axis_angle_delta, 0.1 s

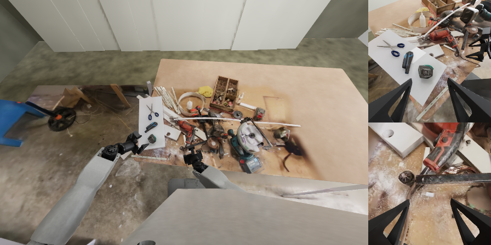R 352 12 31, 60 19 -78, 29 -96 -1, 88. L 399 325 212, 52 -52 -67, -73 -68 -4, 76. Base. Camera 163 58 949, 44 1 -90, 0 -100 -1

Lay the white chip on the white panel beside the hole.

right position: 0.2 0.3 0.3; rotation: 0.83 -0.56 -0.03 0.5; gripper: 8.9
left position: 0.0 0.0 0.0; gripper: 7.7
base: 0.0 0.0 0.0
